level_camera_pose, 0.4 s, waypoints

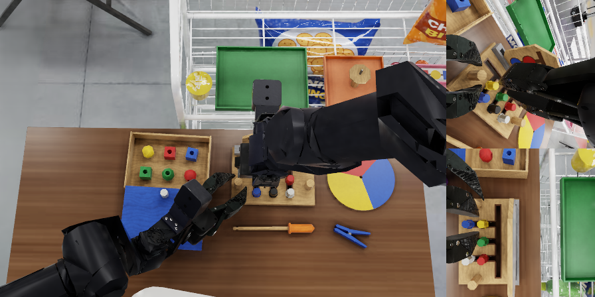R 69 989 264, 1 99 11, 100 0 -2, 25. L 28 1022 252, 61 54 59, 69 0 -72, 31. Camera 1070, 0 95 31, 100 0 0
R517747316501599511600500498025 L507755313561554559569500428031

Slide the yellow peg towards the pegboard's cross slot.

R517747316500599510600500497026 L508755313561553559569500428000
